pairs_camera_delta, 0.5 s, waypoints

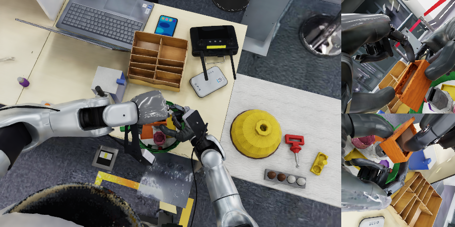R -25 18 857, -99 4 10, -1 -96 29, 39, tips 68 125 83, 20 164 114, 8 114 53, -11 115 52, -33 111 53. L -54 8 828, -1 -3 100, -100 3 -1, 52, tips 52 -101 104, 13 -157 118, -6 -101 57, -21 -103 55, -45 -99 55. Camera 1002, 0 -29 -96

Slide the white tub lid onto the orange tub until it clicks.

R: grip=-39 thumb thumb_x=+0 thumb_y=+0 thumb_z=+0 index index_x=+0 index_y=+0 index_z=+0 | L: position x=-26 y=-3 z=-16 rotation rx=-0.3 ry=+0.2 rz=-7.2 grip=-21 thumb thumb_x=-2 thumb_y=-4 thumb_z=-3 index index_x=+1 index_y=+5 index_z=+0
